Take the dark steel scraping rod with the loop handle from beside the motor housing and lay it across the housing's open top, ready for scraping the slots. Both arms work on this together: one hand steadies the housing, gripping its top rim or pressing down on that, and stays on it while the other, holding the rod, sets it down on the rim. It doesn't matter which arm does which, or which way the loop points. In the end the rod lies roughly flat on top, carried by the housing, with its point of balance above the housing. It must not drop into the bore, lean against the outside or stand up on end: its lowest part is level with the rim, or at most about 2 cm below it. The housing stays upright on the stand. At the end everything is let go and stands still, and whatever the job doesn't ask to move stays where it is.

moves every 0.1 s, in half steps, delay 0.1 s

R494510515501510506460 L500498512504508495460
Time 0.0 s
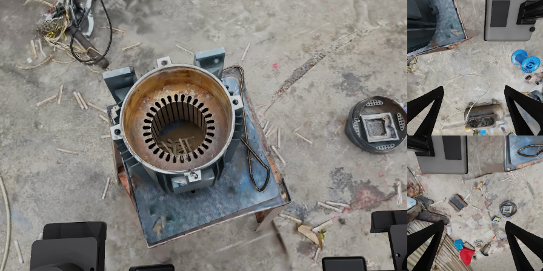C574 R563618241502600498496502600089e618531192 L470616237500600500506500400089e418529180

R492520527501520513460 L497494524509514491460
R487532542501530518460 L493490533512518489460
R488542544499534519476 L488492541512520489479
R484544545500534521492e495546524 L490494540513522486495e502476487
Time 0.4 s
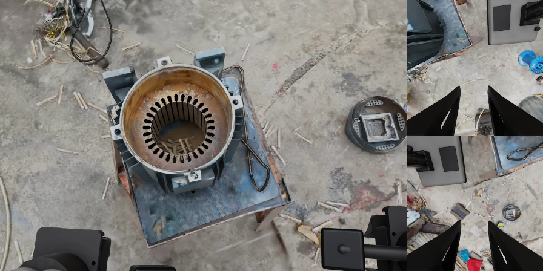C574 R560621247491600499510502600036e618535194 L471614241507600504493505400037e418527178

R483542544498536522500e493544520 L490494540513522486500e503478489
R481540547501536522500 L491488542513520486500
R478538551504534523500 L494482551516522484500
R478544539499532523500 L492490543515522485500
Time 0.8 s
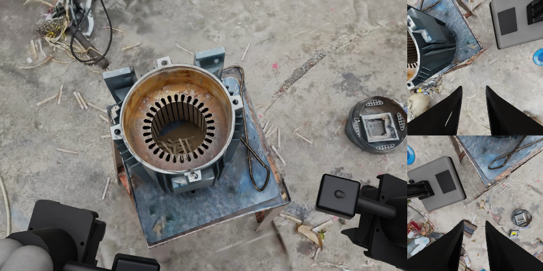C574 R556628257476597504533504594031e617545197 L471613249519598510477515404034e418525176

R482546542498534522500 L494496538513520486500
R480542546499534523500 L496496539512522484500
R476542543499534523500 L496496541513524486500
R478544542499536523500 L497498543513522486500
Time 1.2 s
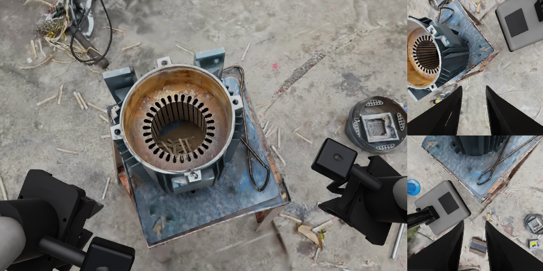C574 R552636266462592511553512584031e615557199 L469612257531594515464526410034e417526177

R478544542499536523500 L505498538512524484500
R477546540498534522500 L505498541514524483500
R477546540498534522500 L505500541514524483500
R475540537500532521500 L506504536510522485500
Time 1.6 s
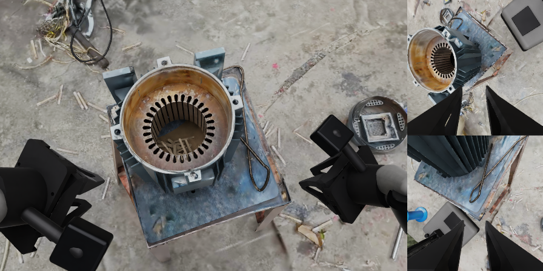C574 R547644275452585522569521569031e611569199 L470611265544589516452538421034e417532182

R480536530501528518500 L509504529509518488500
R485530522499522514500 L509504525508514489500
R493520513498514508500 L506502515505508493500
R495514512501512506500 L503504510504506495500
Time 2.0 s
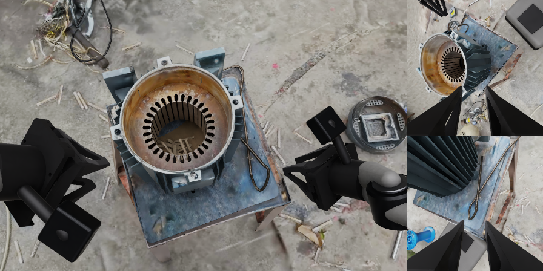C574 R543650280446579530576530557031e606579198 L471612271552584515447545429034e418538187

R494514515501514506500 L508502510506508494500
R497520511498514505500 L506504510505506493500
R497518506498510505500 L507504508503506494500
R500512509500508504500 L504504507504504495500
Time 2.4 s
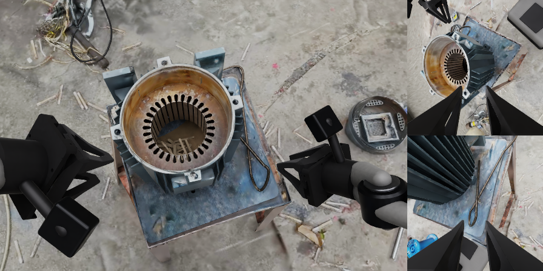C574 R541652283445576535579534552031e604582198 L472613272556582514444549433034e419541189

R502510508500508504500 L504500507504504495500
R501512506499510503500 L504500507503504496500
R501512506499510503500 L502502508503504496500
R499512507497508504500 L501502506503504496500
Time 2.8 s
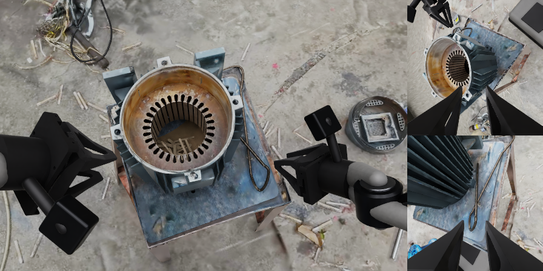C574 R539653284444574537580536548031e602584197 L473614273558580514444552436034e420543190

R503508505499506503500
R505504504
R505504502
R505502502
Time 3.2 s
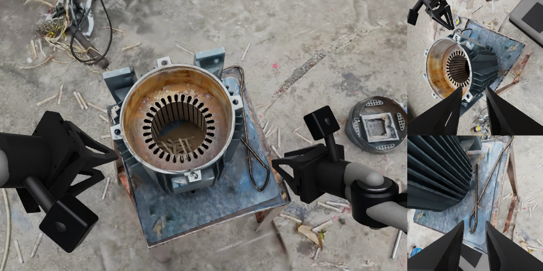C574 R539654284444574538580537547031e602585197 L473614273558580513443552436034e420544191

R505502502
R506502503
R504502503
hold
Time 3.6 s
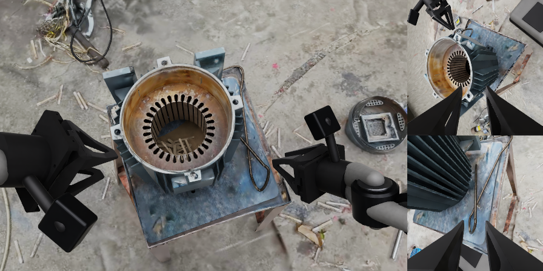C574 R540654285444574539581537546031e600586197 L473614274559580514444552436034e420545191

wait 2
R491520505 L510512506
R477536513 L517526511
R466544517 L527538512
R455540514 L526536513500498500500
R459530516500496500500 L523530512
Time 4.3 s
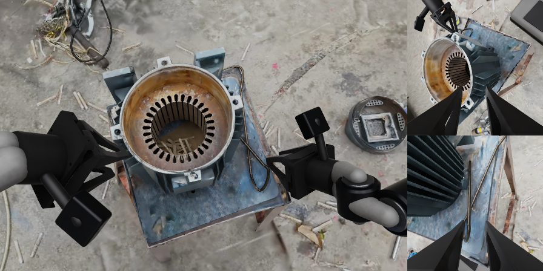C574 R537662287446575539582536544031e596589199 L476619275559580513443553437034e422548193

R474512510 L512516509
R477508508 L509514509
R480512509 L507514508
R478516505 L510514506
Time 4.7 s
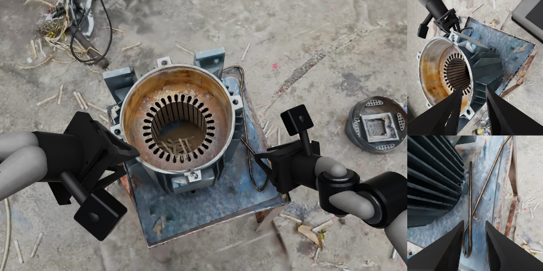C574 R533667290447575539583535544031e590591202 L479623277559580514443553437034e423552195

R477510504 L510514506
R482506505 L507512505
R487506505 L505508504
R488506502 L505506504
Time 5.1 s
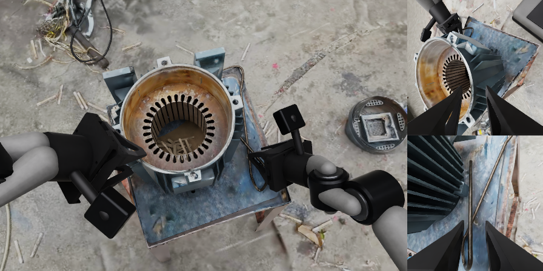C574 R531669291447575539582536544031e587591204 L480625277559580514443553437034e424553196

R486504503 L503508505
R486502503 L505508504
R487502505 L503508505
R490500503501496502469 L503504505501498502466
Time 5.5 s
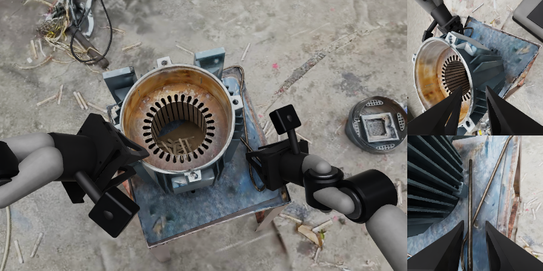C574 R530671292447575539582536544031e585591205 L481626277559580514443553437034e425554196

R492498502501496502469 L500502504501498502466
R496496500501496502484 L501500502500500500480
R496498500500496500493 L500502500498500501489
R496496500500496500493 L500502500500500500489
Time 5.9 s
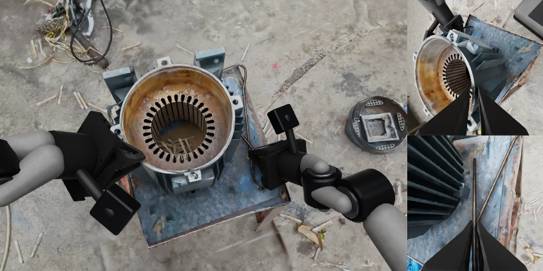C574 R529671292446575539582536544008e584591205 L481626278559580515443553437013e425554196

R496496500500496500493 L501502502500498500489
R496496500 L502504499
R498498501
R498498501
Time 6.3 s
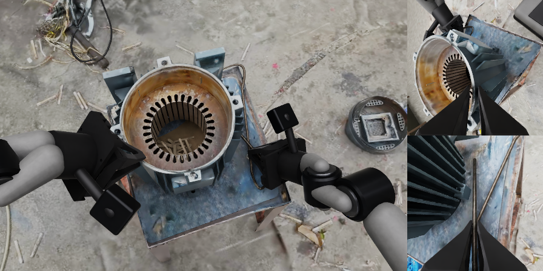C574 R529671292445574538581536545008e584591205 L481626278559580515443553437013e425554196

hold
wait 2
R517472502
R534444504
R554412511
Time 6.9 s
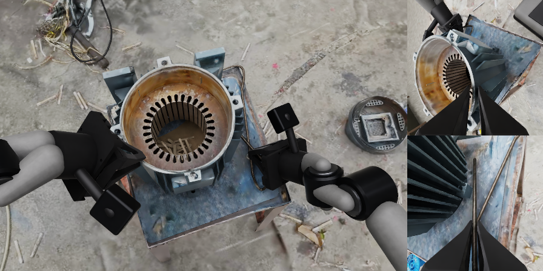C574 R530669291444575536580538546008e586590205 L481626278559580515443553437013e425554196

R563396515503504498493
R555384517505504497493
R544384512
R524382507
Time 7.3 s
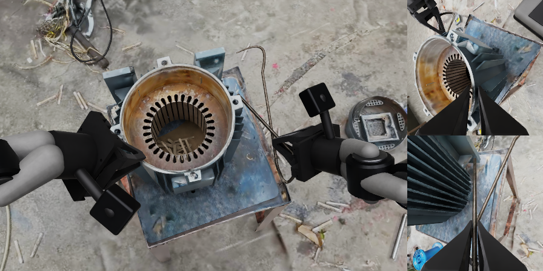C574 R538646292444574537580538546008e598583203 L481626278559580515443553437013e425554196

R515380506
R490382503503496496493
R470386499502490495493
R441400496502484495493
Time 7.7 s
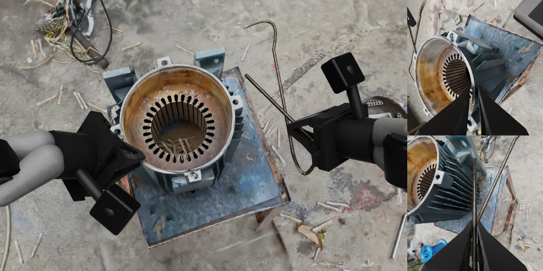C574 R537626291444575535580537548008e602577205 L481626278559580515443553437013e425554196

R418410497504482495493
R411438492503482496493
R417464487501486497493
R426476491501488497493
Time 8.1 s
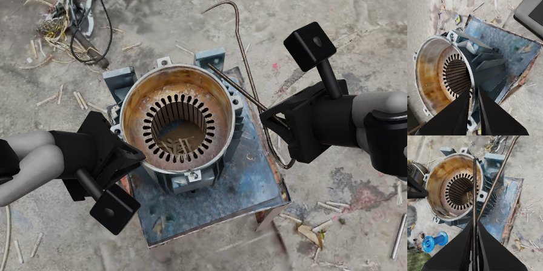C574 R522611290443577529574534558008e596573212 L481626278559580515443553437013e425554196

R455488498501494497493
R455494498501494497493
R445502496502492495493
R431502491503488496493
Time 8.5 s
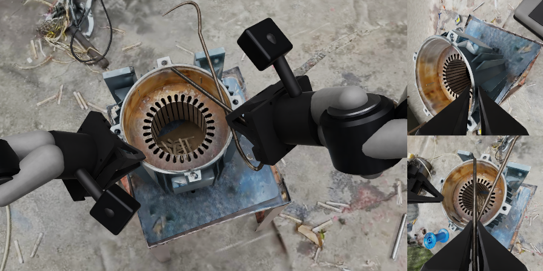C574 R511609288442578525571533562008e589573217 L481626278559580515443553437013e425554196

R447496495502492499493
R463500500501496497493
R470510500501496497493e480486513
R466512496501494497493e482486512
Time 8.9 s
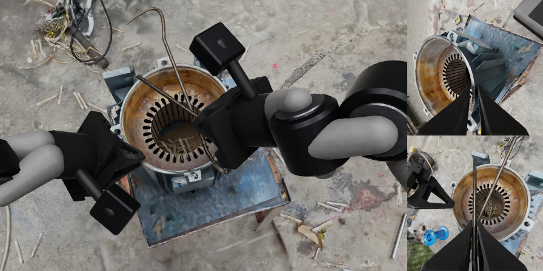C574 R501610286442579521567531567008e583572220 L481626278559580515443553437013e425554196

R473504501
R477498504503498501493
R479500503
R485504502500498500493
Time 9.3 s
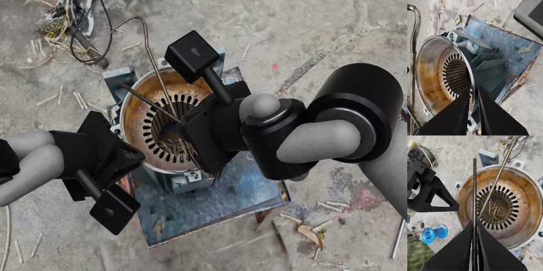C574 R496612285443580520566530569008e580571222 L481626278559580515443553437013e425554196

R488502502
R488500502
R487500501
R487502501500498500493
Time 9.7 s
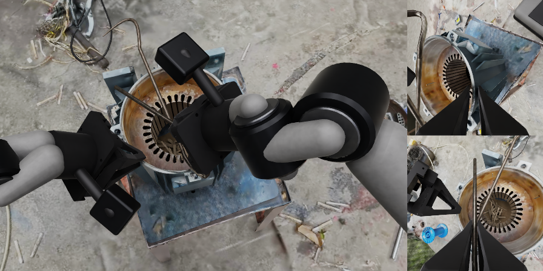C574 R493613285443580518565531570008e578571223 L481626278559580515443553437013e425554196

R490502503
R495500503
R497498502
hold
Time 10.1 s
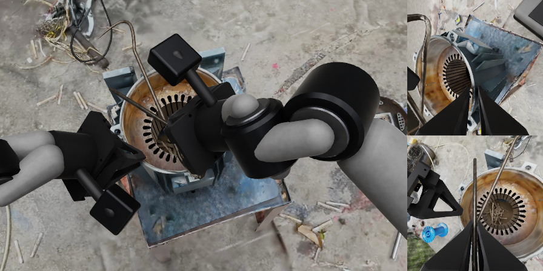C574 R492613285443580518564530570008e577570223 L481626278559580515443553437013e425554196

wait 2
R497510502
R498520501
R499520498
R500516500
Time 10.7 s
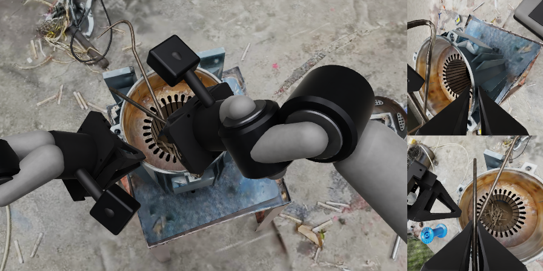C574 R491615286443580519564530571008e576571223 L481626278559580515443553437013e425554196

R500518500
R499518498497500502493
R498516497
R499512498
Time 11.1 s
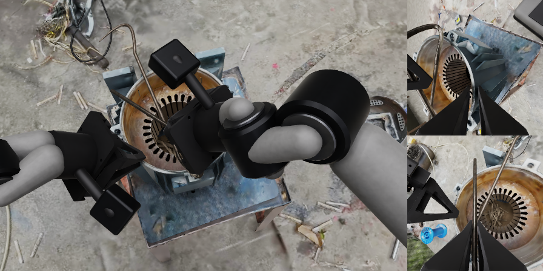C574 R492617286443580518564530570008e576571223 L481626278559580515443553437013e425554196

R498512497
R498514497
R499512498
R501506497e497514495
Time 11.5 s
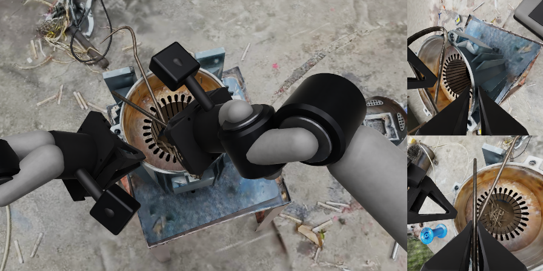C574 R491619286442580518564531570008e576571223 L481626278559580515443553437013e425554196

R501504497e497514495
R503506496
R504506495
R504506495
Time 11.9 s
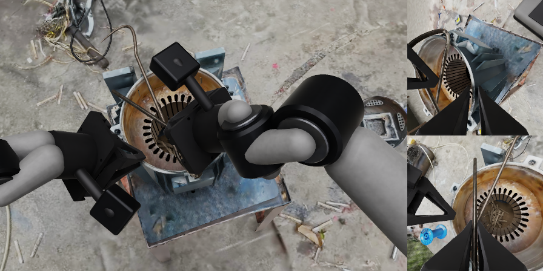C574 R491620286442580518564531570008e575573222 L481626278559580515443553437013e425554196

R503506494
R503504496
R503504498
hold
R503502501500500500516
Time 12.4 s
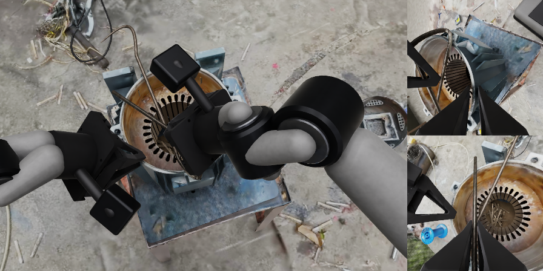C574 R491620286442580517564531570008e575573222 L481626278559580515443553437013e425554196

R500500500500500500516
R500500500500500500514
hold
R500496504
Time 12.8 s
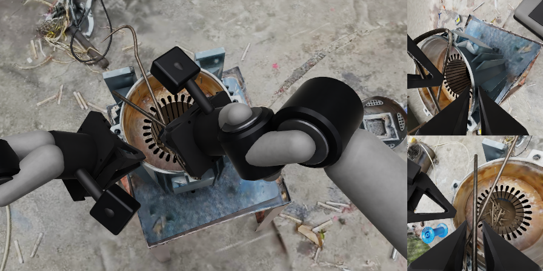C574 R492621285442580517564532570023e576573222 L481626278559580515443553437013e425554196

R499496503
hold
R507488501 L500502500500500500519
R512480498 L500502500498500501519
R528462493500500500513 L492490498500500500517
R543452490501502497513 L482476496
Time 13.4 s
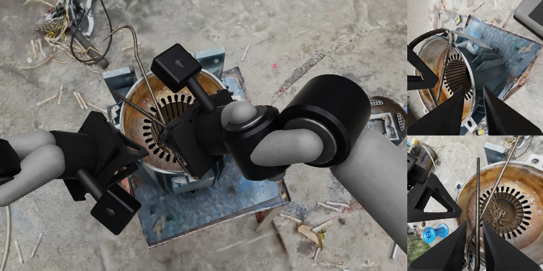C574 R492617284441579516563532570025e577573222 L482626278559580515443553437029e425554196

R553440489501502497535 L468456492500500500524
R554438486501500497528 L459440488500500500524
R557438487501500497534 L454422491503502501540
R558436488501502497520e559444495 L449420490501502502530
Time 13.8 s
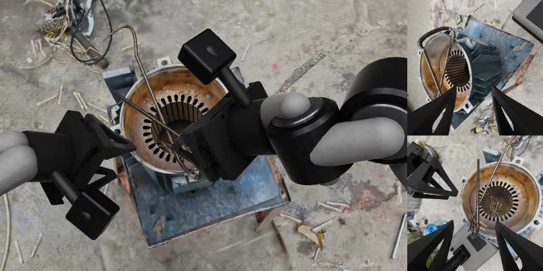C574 R502604281441579516563533570070e585569220 L474618276559580515444553436064e422548193

R536460494502502499511e543450499 L468450492501502502517
R521486504 L489478497
R504504500 L505492497
R499504498 L507494496
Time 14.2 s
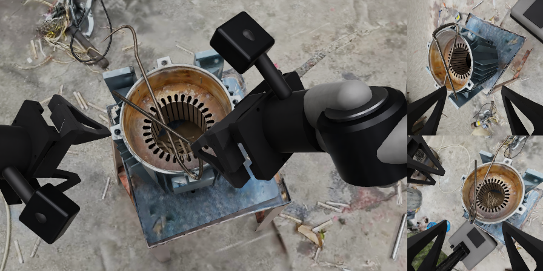C574 R507598281442579517564532570080e591564220 L468611276557581516444553436080e420543191

L505494497
L505494497
L503496498
hold
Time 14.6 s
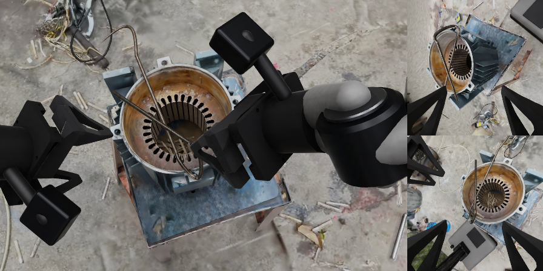C574 R507598281442579517564532570080e591564220 L469611276557580516443553437080e420543191

hold
hold
hold
hold
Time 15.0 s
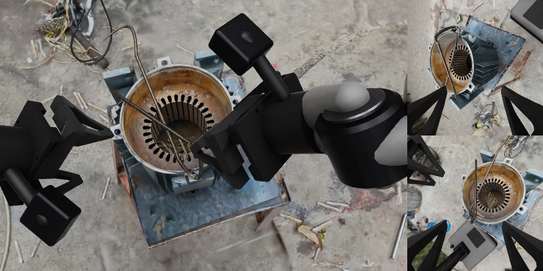C574 R507598281442579517564532570080e591564220 L469611276558580515444553437080e420543191

hold
hold
hold
hold
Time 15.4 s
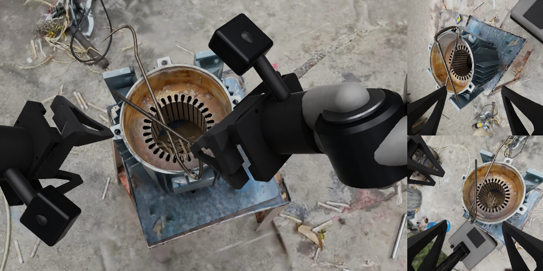C574 R507598281442579517564532570080e591564220 L469611276558580515444553437080e420543191

hold
hold
hold
hold
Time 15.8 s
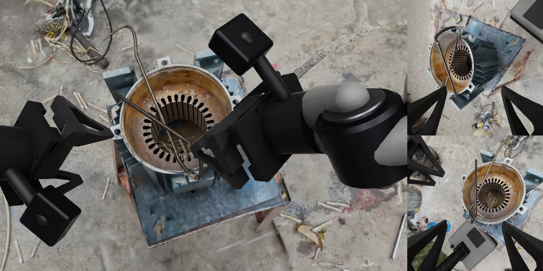C574 R507598281442579517564532570080e591564220 L469611276558580515443553437080e420543191

done
